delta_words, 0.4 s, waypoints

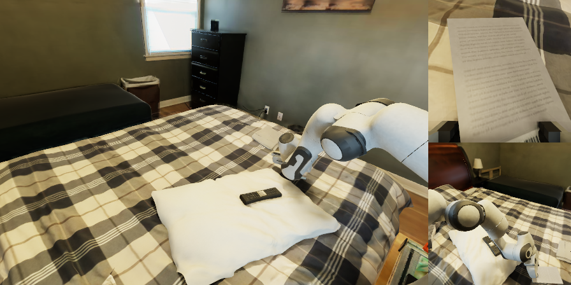R 474 695 919, 42 85 31, 78 -16 -60, 70. Camera 753, 3 51 86, 100 -5 0

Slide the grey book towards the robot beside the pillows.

R right 15 down 4 near 12 cw 3 close 1
